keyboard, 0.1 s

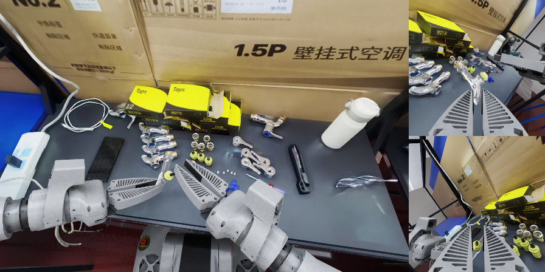R -54 413 174, -71 10 70, 64 50 58, 24. L -136 483 157, 83 44 34, 53 -44 -72, 18. Camera 562, -2 85 53, 100 2 0

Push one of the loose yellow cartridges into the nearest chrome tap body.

R> z2 L> a7 f6 s3 e3 j2 x18
